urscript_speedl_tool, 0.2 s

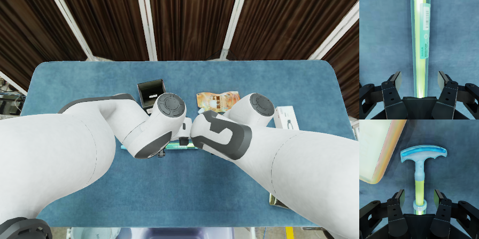R 115 786 233, -26 97 0, 3 1 -100, 50. L -76 786 228, -17 98 0, 3 0 -100, 59. Camera 838, 0 93 38, 100 0 0

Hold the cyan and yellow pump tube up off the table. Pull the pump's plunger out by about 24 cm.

speedl(in_tool([0.010, 0.001, 0.031, 0.00, 0.00, 0.00]), a=5) # right
rq_move(106) # right
speedl(in_tool([0.005, 0.002, 0.033, 0.00, 0.00, 0.00]), a=5) # left
rq_move(76) # left
